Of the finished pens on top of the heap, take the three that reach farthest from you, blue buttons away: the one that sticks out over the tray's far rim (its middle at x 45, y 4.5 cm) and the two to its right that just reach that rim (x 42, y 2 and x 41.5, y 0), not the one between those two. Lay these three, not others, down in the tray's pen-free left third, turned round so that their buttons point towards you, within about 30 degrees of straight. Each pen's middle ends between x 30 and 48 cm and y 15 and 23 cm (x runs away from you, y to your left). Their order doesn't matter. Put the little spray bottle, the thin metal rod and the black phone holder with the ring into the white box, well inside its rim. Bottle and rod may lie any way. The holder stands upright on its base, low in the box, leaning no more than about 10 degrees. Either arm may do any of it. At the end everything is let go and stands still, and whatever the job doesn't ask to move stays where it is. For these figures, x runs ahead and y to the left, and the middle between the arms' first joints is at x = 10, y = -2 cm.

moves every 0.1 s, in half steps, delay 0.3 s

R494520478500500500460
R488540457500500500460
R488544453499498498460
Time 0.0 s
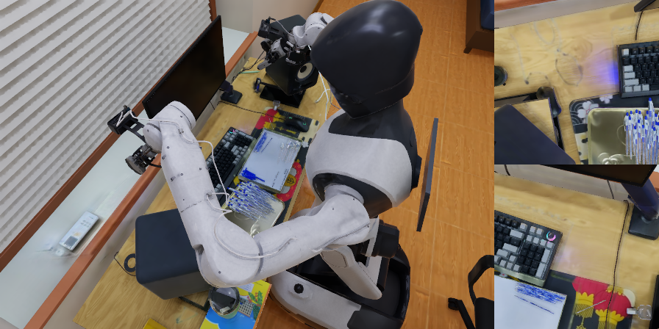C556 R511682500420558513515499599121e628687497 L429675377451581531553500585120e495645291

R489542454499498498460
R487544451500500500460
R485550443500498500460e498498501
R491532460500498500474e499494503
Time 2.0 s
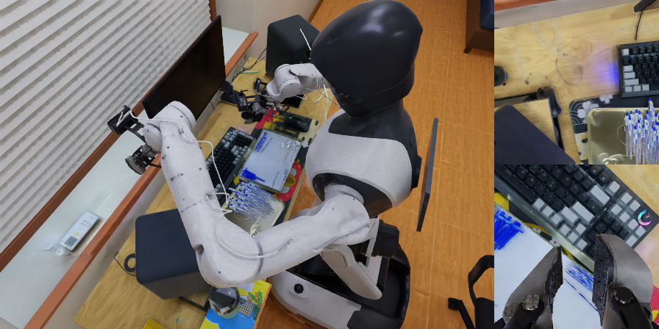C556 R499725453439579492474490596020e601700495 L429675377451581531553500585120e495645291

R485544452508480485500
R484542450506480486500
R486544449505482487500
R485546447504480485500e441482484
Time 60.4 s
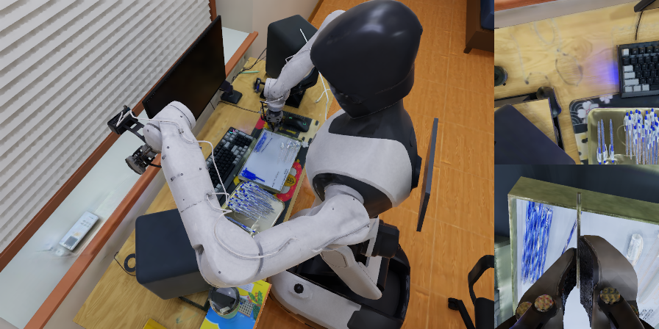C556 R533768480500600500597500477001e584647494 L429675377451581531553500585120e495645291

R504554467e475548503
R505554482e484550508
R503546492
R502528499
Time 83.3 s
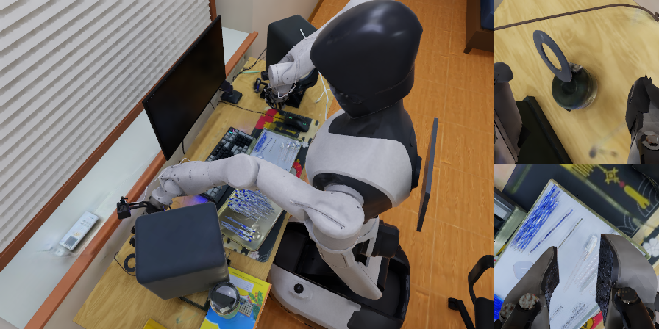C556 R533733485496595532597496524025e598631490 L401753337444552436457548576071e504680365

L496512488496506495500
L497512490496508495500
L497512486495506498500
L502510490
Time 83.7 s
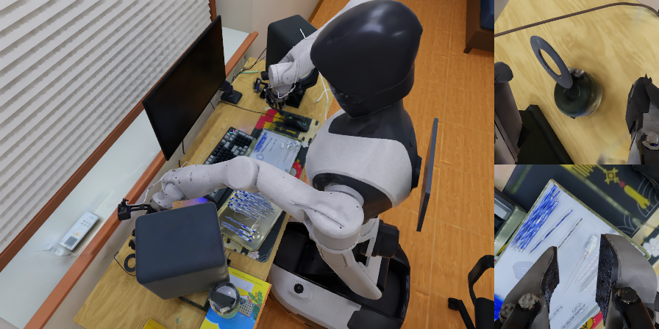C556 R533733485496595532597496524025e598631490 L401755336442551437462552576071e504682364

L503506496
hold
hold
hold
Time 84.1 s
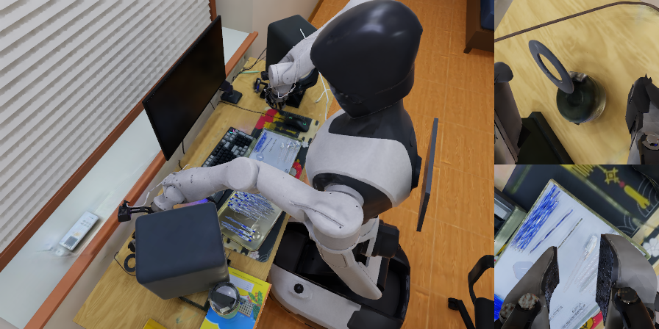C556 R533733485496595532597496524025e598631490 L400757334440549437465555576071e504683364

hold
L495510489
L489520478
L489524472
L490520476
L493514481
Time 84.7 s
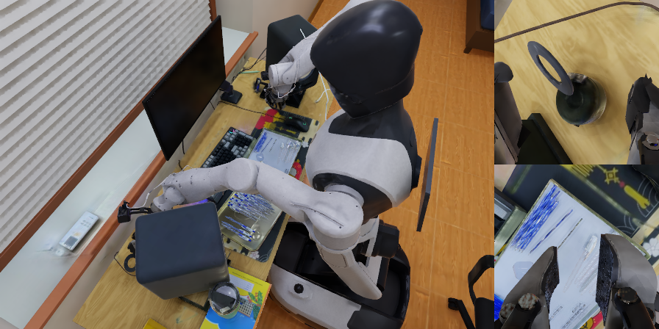C556 R533733485496595532597496524025e598631490 L399759332440550437465554576071e504685362

L494512483
L497506490
L497506490
L497508490
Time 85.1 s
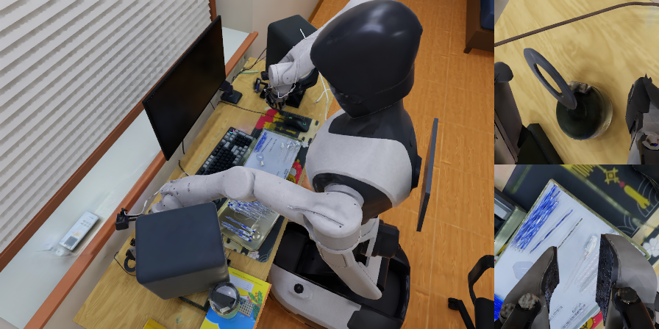C556 R533733485496595532597496524025e598631490 L398762329440550437465554576071e502687359

L497510486
L496508488
L498506492
L498504492
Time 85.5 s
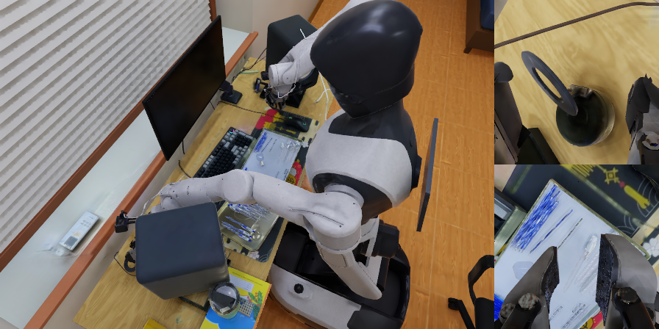C556 R533733485496595532597496524025e598631490 L397763327440550437465554576071e501689357

L499502494
L498500496
hold
hold
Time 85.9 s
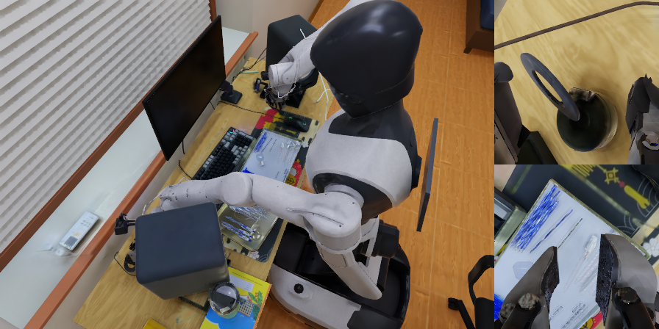C556 R533733485496595532597496524025e598631490 L397764326440550437465554576071e501690355

hold
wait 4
L500500500500500500475
L500500500500500500475
L500500500500500500486
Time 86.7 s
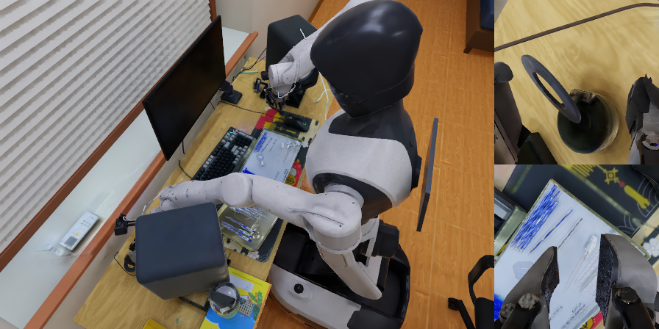C556 R533733485496595532597496524025e598631490 L397764326440550437465554576071e501690355

hold
hold
hold
hold
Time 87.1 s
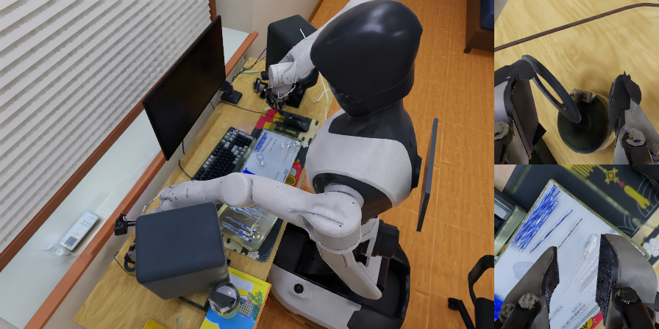C556 R533733485496595532597496524025e598631490 L397764326440550437465554576047e501690355

L500500500500500500487
L500500500500500500487
L500500500500500500493
hold
hold
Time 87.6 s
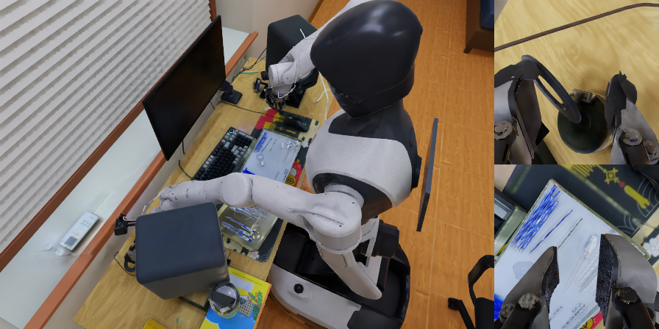C556 R533733485496595532597496524025e598631490 L397764326440550437465554576039e501690355

hold
L500502500502500499490
L500502500502500499490
L502500499500500500494
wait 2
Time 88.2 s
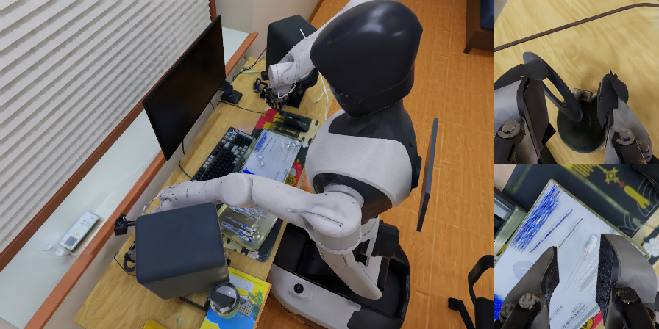C556 R533733485496595532597496524025e598631490 L397764326440550437465554576029e501690355

hold
L499500503500500500491
L499500503500500500491
L500500500500500500495
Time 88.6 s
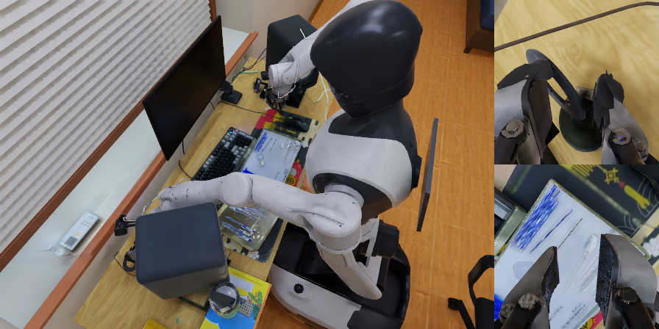C556 R533733485496595532597496524025e598631490 L397764325440550437465554576026e501690355

L500502496
hold
hold
L502500499500500500492
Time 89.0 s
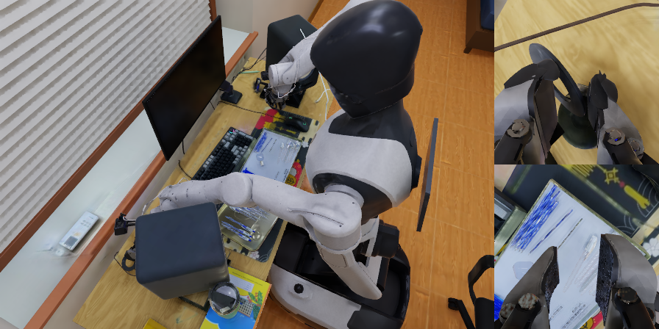C556 R533733485496595532597496524025e598631490 L397764326440550437465554576018e501690355

L502500499500500500492
L501500502500500500494
hold
hold
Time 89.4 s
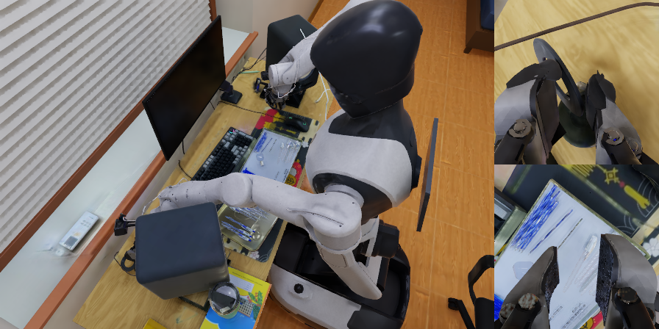C556 R533733485496595532597496524025e598631490 L397765325440550437465554576012e501690355

hold
hold
L500500500500500500491
L500500500500500500490
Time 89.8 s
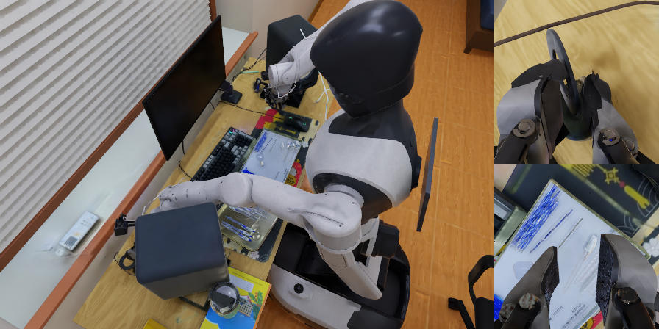C556 R533733485496595532597496524025e598631490 L397764326440550437465554576010e501690355

L500502500502500499495
L503504501
L503504501
L503504501
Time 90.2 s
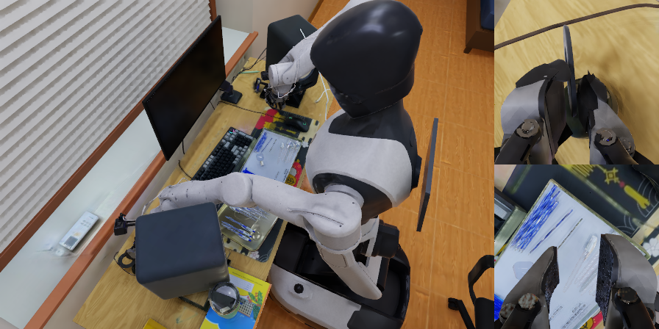C556 R533733485496595532597496524025e598631490 L397764325440549437465555576005e501690355

L502496504
L501490506
L504472518
L504458527
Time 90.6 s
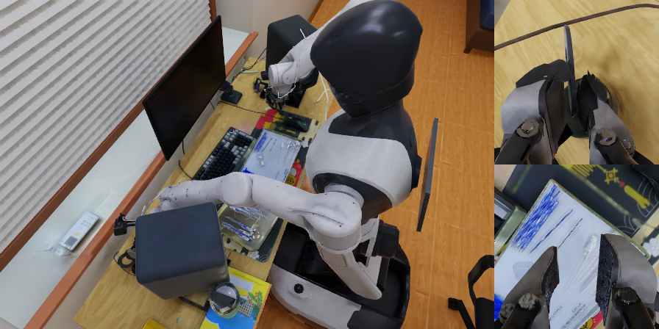C556 R533733485496595532597496524025e598631490 L397764325440550437465554576004e501689356

L502440535
L502432537
L498452523
L494476505
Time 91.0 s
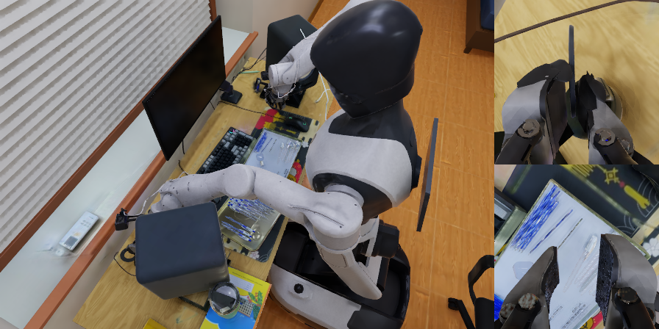C556 R533733485496595532597496524025e598631490 L399760330441552438466554577003e502685360

L496490491
L496490491
L496488491
L495488494
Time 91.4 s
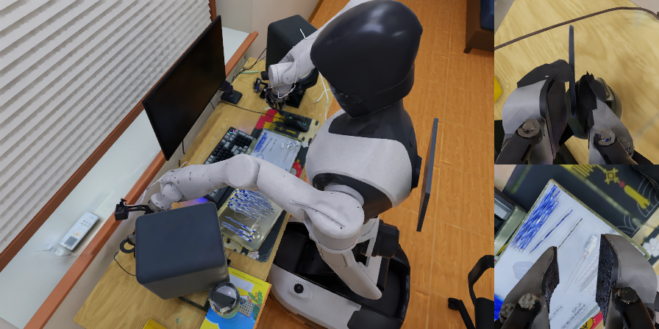C556 R533733485496595532597496524025e598631490 L399754335441552438466553577003e504681365

L494490496
L495492498
L497494499
hold
hold
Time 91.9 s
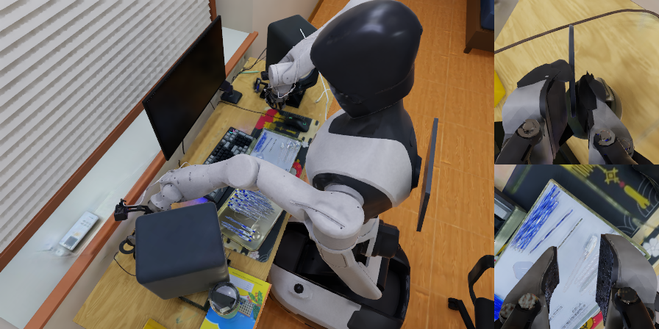C556 R533733485496595532597496524025e598631490 L399753334441551438466554577003e504681365

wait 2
L511496528500512500498
L523492556500524500498
L530490570501528497498
L531490563499526498498
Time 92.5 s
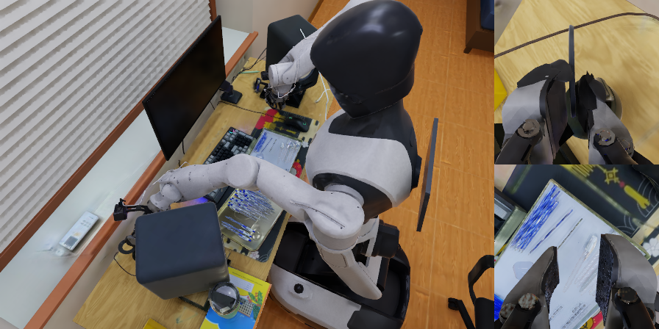C556 R533733485496595532597496524025e598631490 L399752335439550439467554577003e505679366

L531492558504522498498
L538498564505524497498
L538494564504528498498
L537498557505524497498
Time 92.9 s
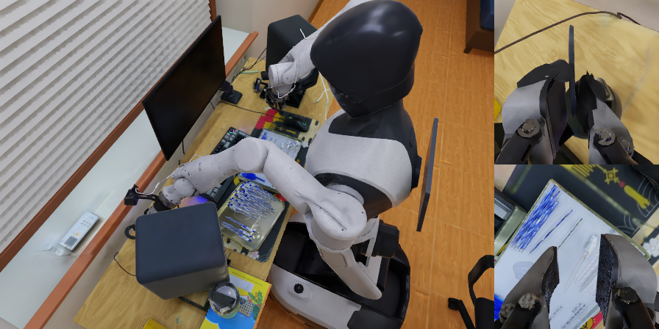C556 R533733485496595532597496524025e598631490 L403750347428549451483555582003e511669373

L540496554504524498498
L544496558502528499498
L542498553503524496498
L544498549501524497498e505460493
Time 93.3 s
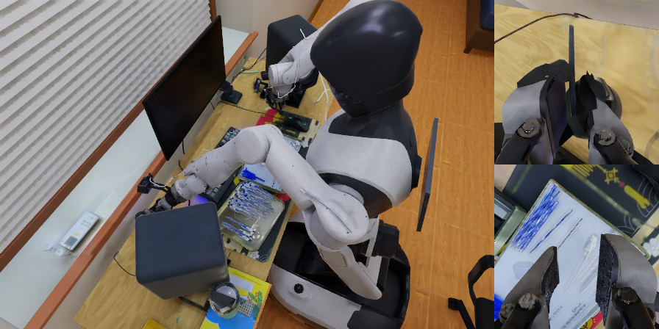C556 R533733485496595532597496524025e598631490 L410748360420550467499554584003e512657374

L550494551500526500498e505460493
L551498544502522499498
L550498542502524499498
L556498546500528500498e505470493
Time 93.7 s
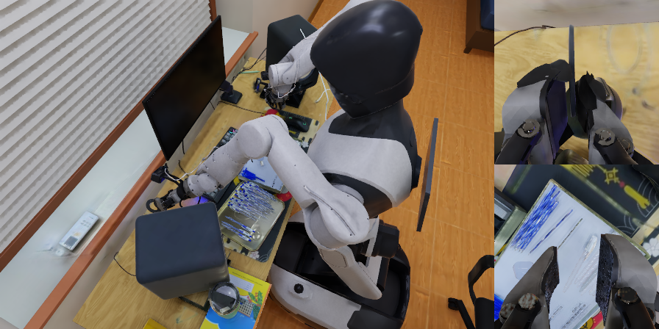C556 R533733485496595532597496524025e598631490 L419747371415550484516554583003e514648374

L555500540500524500498e497472486
L555500535501524497498
L559500538502526499498
L559500538500524500498e496480488
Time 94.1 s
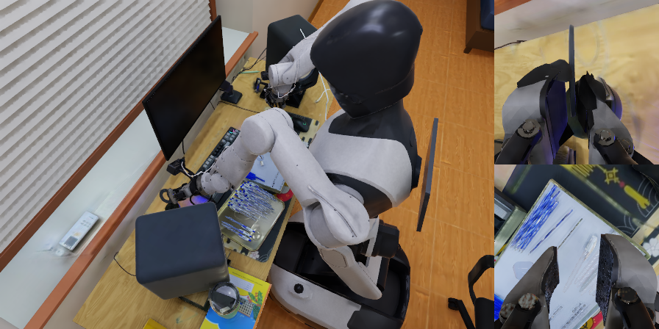C556 R533733485496595532597496524025e598631490 L429746380413549501531554578003e516643374

L563502538499526498498e486480480
L562500536504526498498
L559502533502524499498
L561502533500524500498e488492486
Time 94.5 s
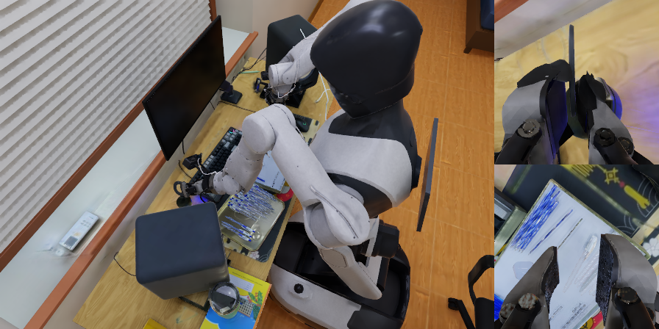C556 R533733485496595532597496524025e598631490 L441746389415549517546554570003e517639373

L564502535500528500498e478492477
L562504530501524497498
L563506529501524497498
L565502533501528502498e482502486
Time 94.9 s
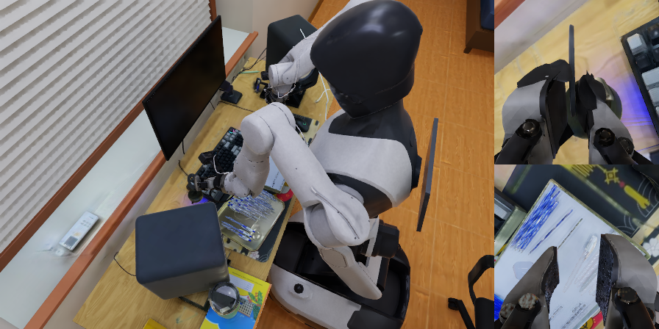C556 R533733485496595532597496524025e598631490 L453745396419548534558555560003e516637371

L558504527500524500498e471504477
L558508523504522498498
L565506528504528500498
L557508521502524499498e477512485
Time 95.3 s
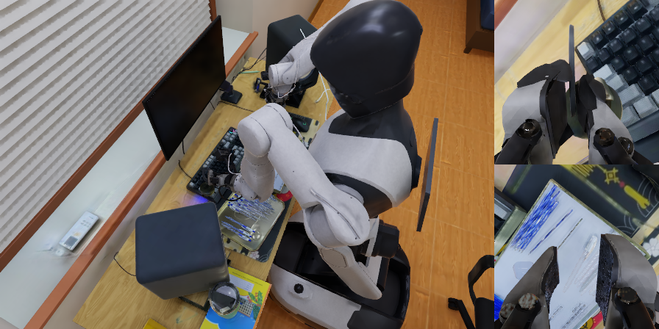C556 R533733485496595532597496524025e598631490 L465746403427548549569555548003e514636369

L556508519502524499498e472514478
L562506521505526497498
L556508519504524498498
L555508517503524501498
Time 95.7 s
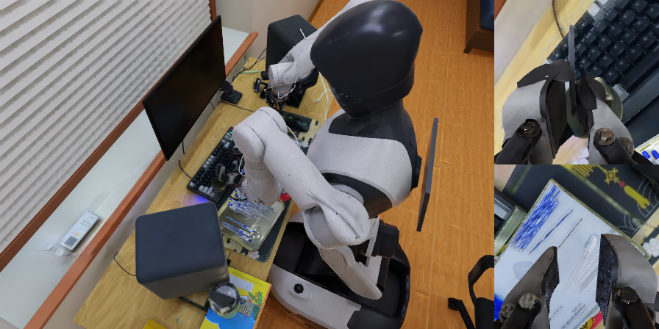C556 R533733485496595532597496524025e598631490 L477746408438546564576555535003e511638367

L564508522503528501498e487520497
L557510516502524499498e482518491
L552508515504522498498
L563508520503528501498
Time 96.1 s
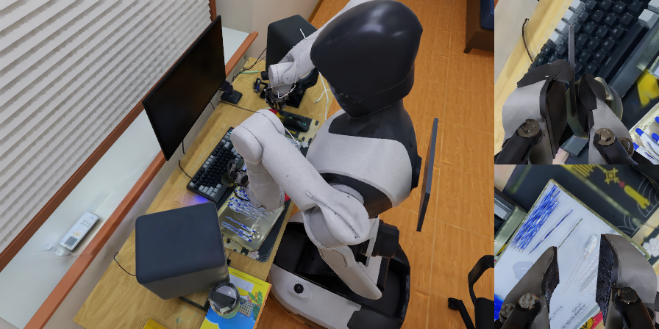C556 R533733485496595532597496524025e598631490 L489747413452543576581554521003e510641367

L557508516503524501498
L558508518503524501498e490518498
L564508522503528501498e490518498
L550504520504522500498
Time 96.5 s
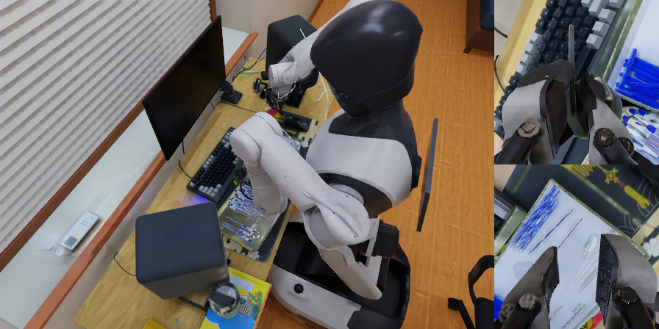C556 R533733485496595532597496524025e598631490 L503748418469541586584554505003e509644368

L552506519503524501498
L564508522504528503498
L554506520504524500498e496516500
L554512520504526500498e490520498
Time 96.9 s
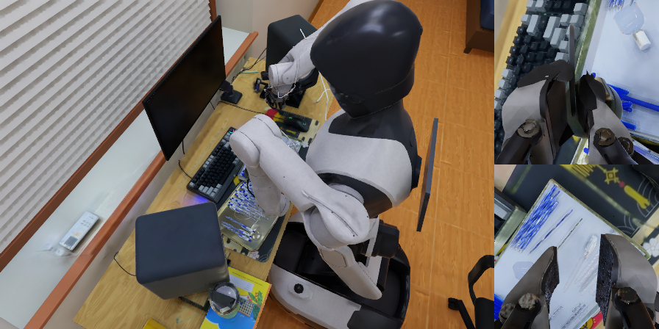C556 R533733485496595532597496524025e598631490 L514749421483539590583555491003e509647369

L555514522505530502498
L542514517503522501498
L529532513500512500498e491536500
L529552513503508501498e482560495
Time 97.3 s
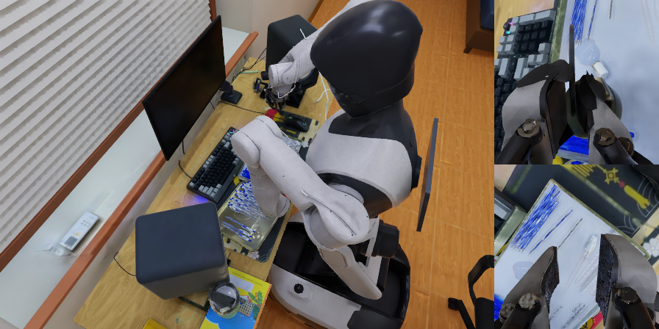C556 R533733485496595532597496524025e598631490 L526751425502536593579556476003e510650371

L518550509
L508544503
L503526501
L503514501e483516484
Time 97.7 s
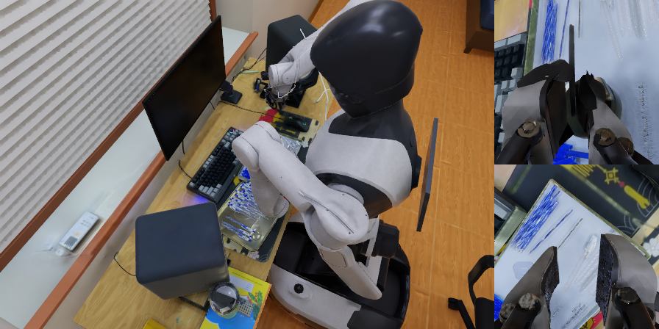C556 R533733485496595532597496524025e598631490 L533758427511535593576558469003e510658372

L501508502e479510479
L496508500
L496508500497498499538
L497508499497498499538
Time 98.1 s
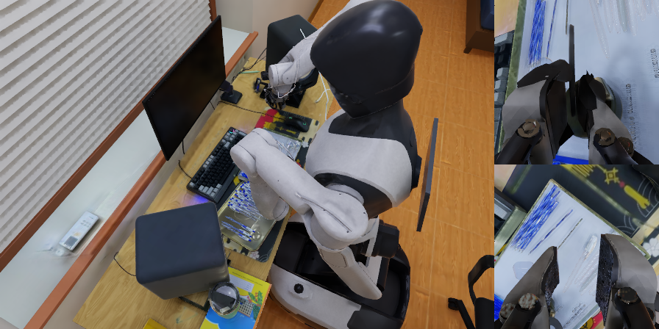C556 R533733485496595532597496524025e598631490 L534762428512534593575558469003e508663371

L500502500499498498527
L501502502499498498508
hold
hold
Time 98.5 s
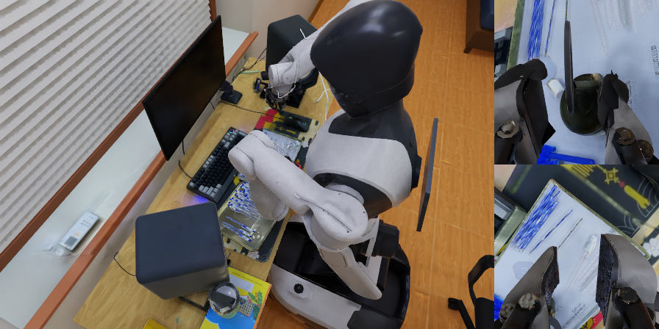C556 R533733485496595532597496524025e598631490 L533763427512535593576558469035e507664370

hold
L505484488
L510470475
L511440463e480450472
L511418459e479428466
L489400483
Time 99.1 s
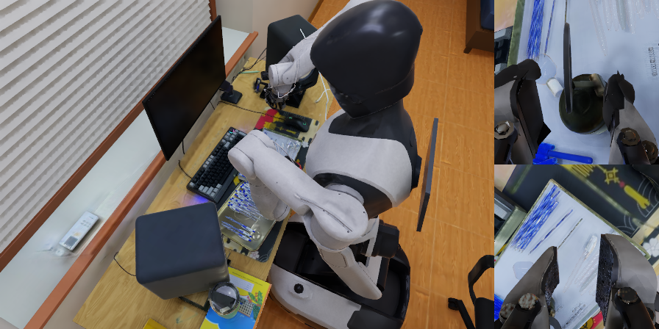C556 R533733485496595532597496524025e598631490 L534762426511535593576557469039e506662369

L471392505
L463402516
L469418515
L484454508
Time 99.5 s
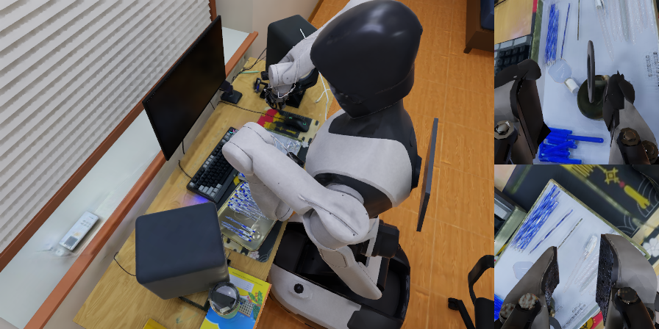C556 R533733485496595532597496524025e598631490 L534745421511536593577556469039e504648364

L495482503
hold
hold
hold
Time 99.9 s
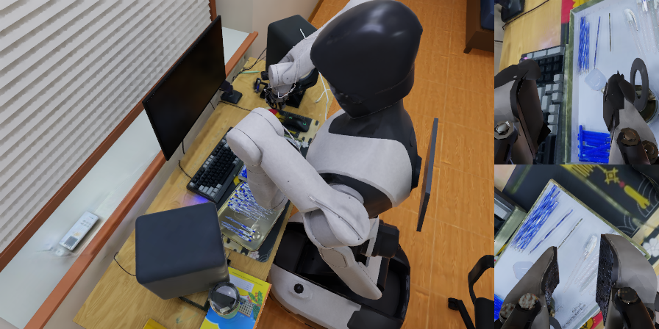C556 R533733485496595532597496524025e598631490 L529732423511535593576557469039e508632360

hold
hold
hold
hold
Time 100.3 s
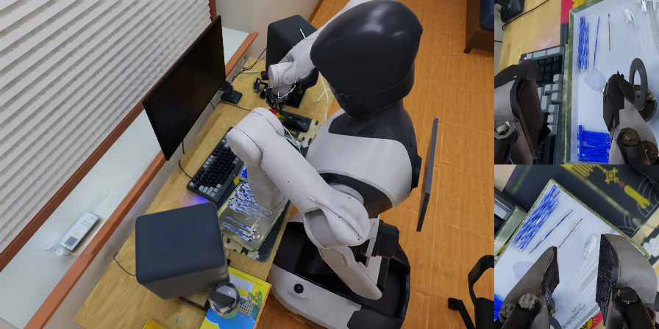C556 R533733485496595532597496524025e598631490 L529732423511535593576557469039e508632360

hold
hold
hold
hold
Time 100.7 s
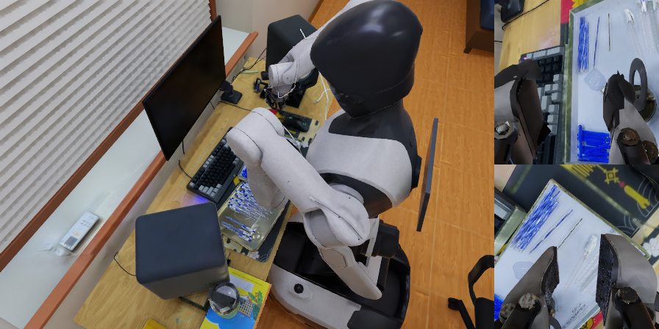C556 R533733485496595532597496524025e598631490 L529732423511535593576557469039e508632360

hold
hold
hold
hold
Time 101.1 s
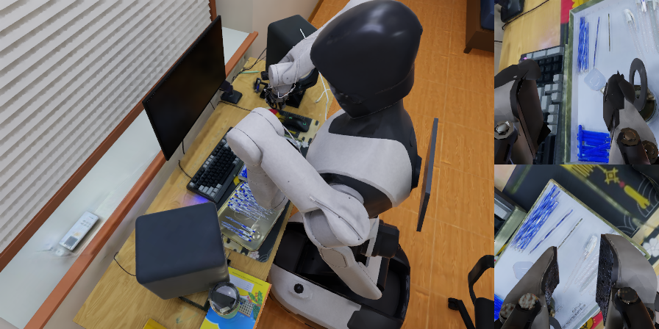C556 R533733485496595532597496524025e598631490 L529732423511535593576557469039e508632360

done
